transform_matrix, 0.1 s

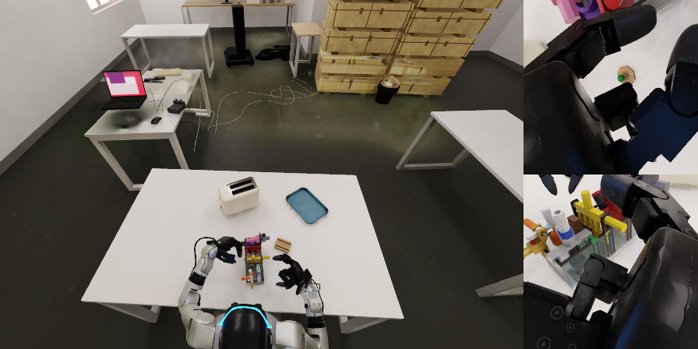R 229 -103 168, -11 96 27, 99 12 -5, 88, tips -3 30 132, -4 134 128, -40 44 61. L 295 78 102, -40 -44 -81, -80 60 7, 21, tips -2 -71 130, -2 -97 132, -41 -42 56. Camera -64 -54 1088, 67 3 -74, 4 -100 0
right matrix: 0.076 0.992 -0.105 0.229 -0.260 0.121 0.958 -0.103 0.963 -0.046 0.267 0.168; gripper: 0.088; thumb: -0.003 0.030 0.132; index: -0.004 0.134 0.128; middle: -0.040 0.044 0.061
left matrix: -0.451 -0.799 -0.398 0.295 -0.671 0.598 -0.438 0.078 0.588 0.069 -0.806 0.102; gripper: 0.021; thumb: -0.002 -0.071 0.130; index: -0.002 -0.097 0.132; middle: -0.041 -0.042 0.056

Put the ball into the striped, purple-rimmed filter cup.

right matrix: 0.070 0.992 -0.103 0.230 -0.260 0.118 0.958 -0.105 0.963 -0.041 0.266 0.171; gripper: 0.094; thumb: -0.002 0.031 0.132
left matrix: -0.539 -0.813 -0.222 0.341 -0.767 0.582 -0.269 0.109 0.348 0.025 -0.937 0.083; gripper: 0.028
